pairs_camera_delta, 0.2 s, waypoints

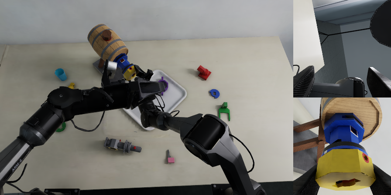R -59 -96 854, -34 -76 56, 61 -63 -48, 62. L 19 -15 548, 94 -14 29, 25 -25 -93, 72. Camera 857, 0 -44 -90

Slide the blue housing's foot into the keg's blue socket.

R: position x=-11 y=-12 z=+3 rotation rx=-0.3 ry=+0.2 rz=-0.3 grip=-12 | L: position x=+0 y=+0 z=+0 rotation rx=+0.1 ry=+0.1 rz=+0.0 grip=+1
